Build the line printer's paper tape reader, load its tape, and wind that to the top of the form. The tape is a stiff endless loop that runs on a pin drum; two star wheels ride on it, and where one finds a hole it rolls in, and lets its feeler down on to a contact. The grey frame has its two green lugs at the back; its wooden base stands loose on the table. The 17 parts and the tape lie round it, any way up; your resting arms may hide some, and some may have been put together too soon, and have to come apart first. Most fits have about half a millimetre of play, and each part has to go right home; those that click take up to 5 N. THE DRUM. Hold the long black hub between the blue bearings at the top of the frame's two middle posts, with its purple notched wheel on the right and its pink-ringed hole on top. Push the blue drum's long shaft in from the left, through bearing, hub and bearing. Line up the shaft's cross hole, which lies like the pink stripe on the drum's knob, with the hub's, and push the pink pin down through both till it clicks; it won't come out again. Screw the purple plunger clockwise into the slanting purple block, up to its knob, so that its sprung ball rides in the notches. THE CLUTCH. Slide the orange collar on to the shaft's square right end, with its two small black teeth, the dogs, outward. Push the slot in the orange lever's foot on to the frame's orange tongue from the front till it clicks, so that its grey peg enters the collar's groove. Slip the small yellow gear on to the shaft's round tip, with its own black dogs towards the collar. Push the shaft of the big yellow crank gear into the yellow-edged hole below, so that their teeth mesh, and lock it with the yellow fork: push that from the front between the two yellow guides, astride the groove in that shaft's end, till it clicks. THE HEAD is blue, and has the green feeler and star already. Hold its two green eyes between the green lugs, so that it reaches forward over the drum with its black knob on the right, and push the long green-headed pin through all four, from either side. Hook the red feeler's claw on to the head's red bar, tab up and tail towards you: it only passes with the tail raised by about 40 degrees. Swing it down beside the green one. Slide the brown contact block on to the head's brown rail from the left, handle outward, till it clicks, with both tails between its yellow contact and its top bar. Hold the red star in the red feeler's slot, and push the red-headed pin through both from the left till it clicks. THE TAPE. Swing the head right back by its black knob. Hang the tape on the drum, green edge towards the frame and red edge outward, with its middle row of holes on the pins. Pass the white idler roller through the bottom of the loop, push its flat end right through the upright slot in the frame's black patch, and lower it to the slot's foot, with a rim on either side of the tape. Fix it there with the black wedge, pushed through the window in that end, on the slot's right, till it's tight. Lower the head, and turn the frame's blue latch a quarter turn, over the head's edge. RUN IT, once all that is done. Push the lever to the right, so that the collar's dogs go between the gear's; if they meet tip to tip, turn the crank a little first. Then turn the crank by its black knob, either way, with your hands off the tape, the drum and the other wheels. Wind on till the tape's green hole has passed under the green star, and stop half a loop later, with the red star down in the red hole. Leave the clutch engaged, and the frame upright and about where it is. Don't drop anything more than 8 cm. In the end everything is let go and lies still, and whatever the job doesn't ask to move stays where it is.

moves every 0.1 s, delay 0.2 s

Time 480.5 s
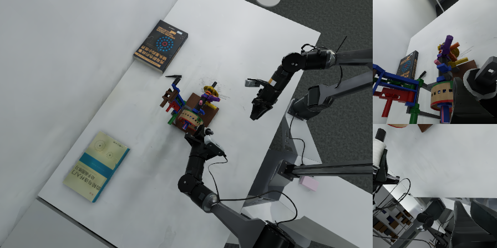C575 R564677300467572439577558527016 L526677295531532590558568456023

L563518526514518524490
L556525524512515523490
L546527518509511521490
L538525514507509518490
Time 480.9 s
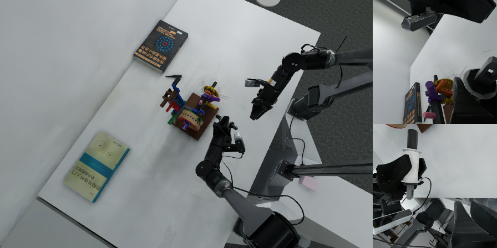C575 R564677300467572439577558527016 L546681302542527586531585458023

L527520510505506513490
L520515507503504510490
L511509504501502505490
L505505502
